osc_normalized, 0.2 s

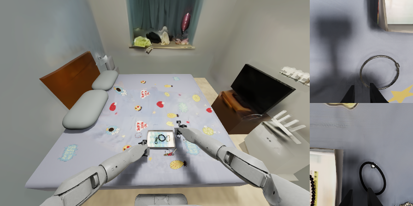R 652 -186 97, 38 2 -93, 3 -100 -1, 16. L 458 157 37, 7 0 -100, -2 -100 0, 16. Base. Camera 155 62 1022, 71 0 -70, 0 -100 0

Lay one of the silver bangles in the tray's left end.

[-0.002, -0.003, -0.001, 0.000, 0.000, 0.000, 0.63, 0.034, 0.004, 0.017, 0.002, -0.013, 0.006, 0.64, 0.000, 0.000, 0.000]
